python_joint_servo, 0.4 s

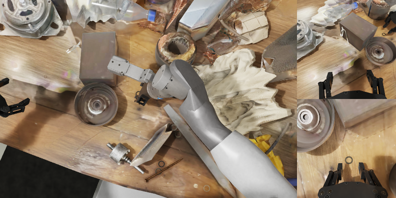R joints 50 -2 -71 -63 -3 55 51, 395 153 41, 4 34 -94, 100 -5 2, 35. L joints 45 19 -60 -119 -13 28 -69, 248 441 178, 74 -30 -60, -37 -93 1, 72. Camera 180 46 1026, 20 8 -98, 36 -93 0
right.servo_j([0.866, -0.030, -1.240, -1.107, -0.049, 0.964, 0.892])
right.gripper.move(0.035)
left.servo_j([0.792, 0.327, -1.040, -2.068, -0.233, 0.493, -1.211])
left.gripper.move(0.072)

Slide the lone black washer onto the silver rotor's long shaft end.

right.servo_j([0.911, -0.066, -1.303, -1.020, 0.011, 0.916, 0.893])
right.gripper.move(0.034)
